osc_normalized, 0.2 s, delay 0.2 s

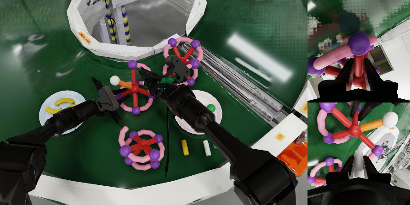R 469 -26 152, 67 32 -67, 38 63 68, 17. L 486 62 47, 58 -73 -35, 79 42 44, 17. Camera 52 -24 838, 44 -2 -90, -6 -100 -1

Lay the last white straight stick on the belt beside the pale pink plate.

[-0.096, -0.295, -0.085, 0.148, 0.262, -0.249, 1.00, 0.000, 0.000, 0.000, 0.000, 0.000, 0.000, 1.00]
